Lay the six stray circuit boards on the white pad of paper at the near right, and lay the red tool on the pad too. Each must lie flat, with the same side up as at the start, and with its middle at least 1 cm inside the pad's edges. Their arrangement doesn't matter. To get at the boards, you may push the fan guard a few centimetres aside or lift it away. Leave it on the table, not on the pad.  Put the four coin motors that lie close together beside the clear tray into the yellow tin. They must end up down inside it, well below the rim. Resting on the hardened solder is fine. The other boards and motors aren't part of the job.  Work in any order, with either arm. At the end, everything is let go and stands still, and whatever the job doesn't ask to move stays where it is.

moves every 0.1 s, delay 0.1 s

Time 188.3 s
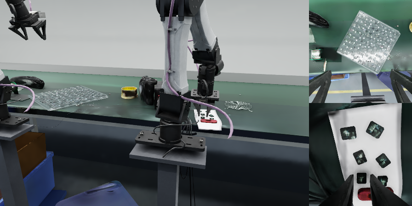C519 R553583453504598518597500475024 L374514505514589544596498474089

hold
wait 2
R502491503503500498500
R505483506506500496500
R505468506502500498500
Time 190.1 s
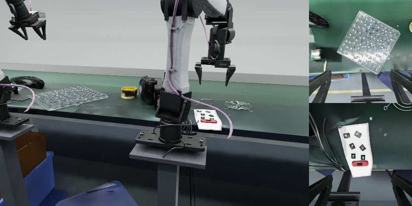C519 R561553455500600503597501475089 L374514505514589544596498474089

R500505496497500501500
R500503497
R500503498
R499502499
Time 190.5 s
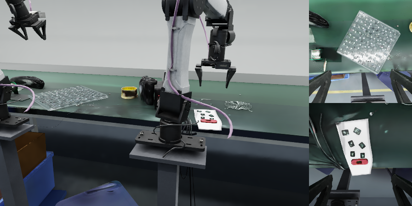C519 R561554454500600500597500475089 L374514505514589544596498474089

R499502499
hold
hold
hold
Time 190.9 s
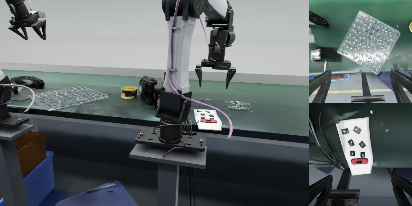C519 R560555454499600499597501475089 L374514505514589544596498474089

hold
L509511498499495498500
L519523495498490495500
L517522495498490495500
L518522497497486495500
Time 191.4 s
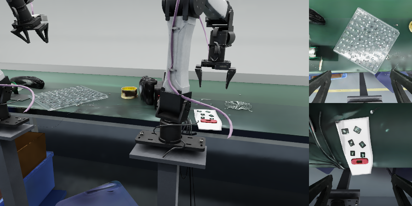C519 R560555454499600499597501476089 L379520502515590540597494476089

L519521500496483495500
L520525499495483496500
L521529497493481495495
L521531497493479496495
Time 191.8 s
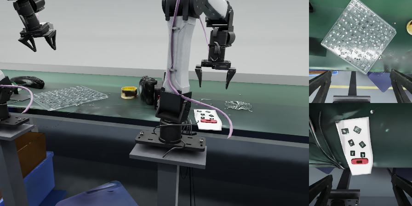C519 R560555454499600499597501475089 L386527501514592537599489489088

L520530498493480496500
L521533498492479496483
L521534499492478497483
L520532498492480497491
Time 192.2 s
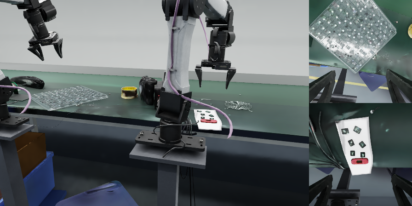C519 R560555454499600499597501475089 L394537498513594530599485506069

L521533497492479498483
L522534497492478498484
L521532496492480499492
L521534496492479499483
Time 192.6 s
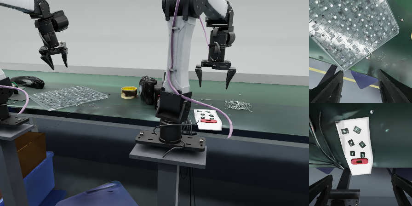C519 R560555454499600499597501475089 L403547496511597523596484523052

L521535495492478499483
L519533494492479500491
L520535494491479501488
L521536494491479501488
